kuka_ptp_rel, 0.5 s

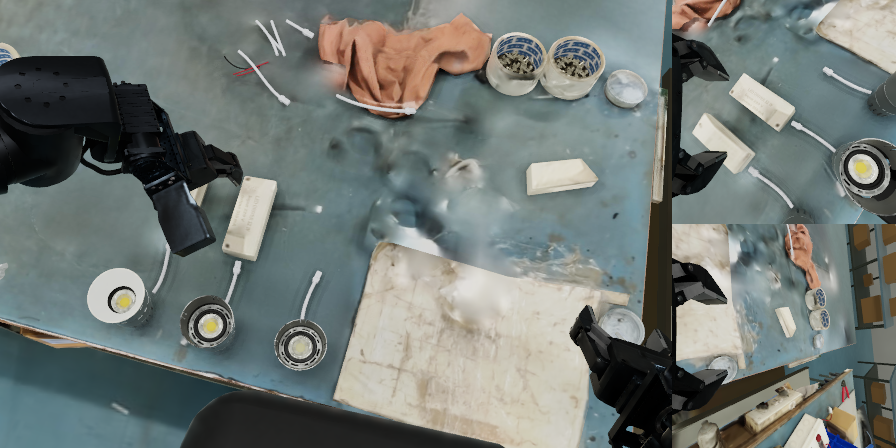R joints 18 -7 -28 -154 -53 89 -28, 350 -299 163, 75 -5 -66, -11 -99 -5, 77. L joints -84 64 -109 -106 -17 -8 -55, 435 251 99, 15 -14 -98, -55 81 -20, 84. Camera 129 14 847, 37 6 -93, 22 -98 2

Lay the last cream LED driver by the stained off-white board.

R: PTP_REL {A1 -21.59, A2 6.27, A3 18.83, A4 31.92, A5 -5.89, A6 -26.33, A7 -41.45}
R: GRIP(76.6)
L: PTP_REL {A1 3.15, A2 8.92, A3 9.26, A4 -9.21, A5 17.12, A6 30.33, A7 -6.92}
L: GRIP(84.4)
